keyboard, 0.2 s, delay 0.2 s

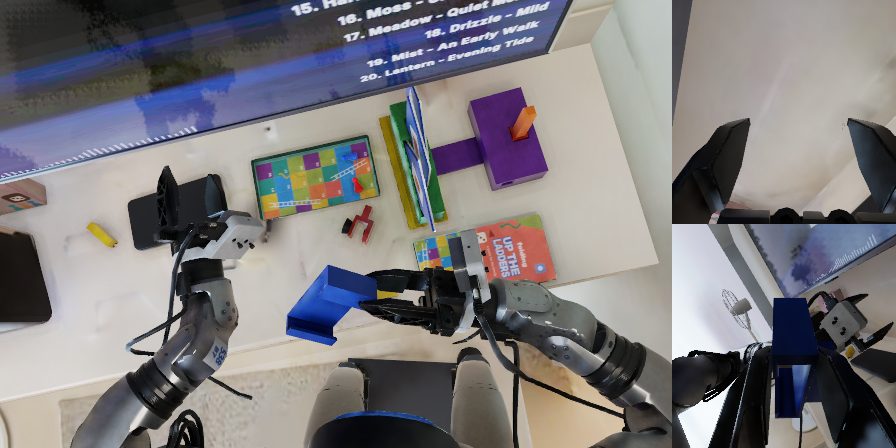R -37 624 45, -95 -28 9, -7 51 86, 25. L -261 694 190, -18 0 98, 46 89 8, 67. Camera 850, -11 98 18, 99 12 0

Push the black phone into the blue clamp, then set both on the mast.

R> x25 L> a12 f19 w8 k5 q5 l11 x1
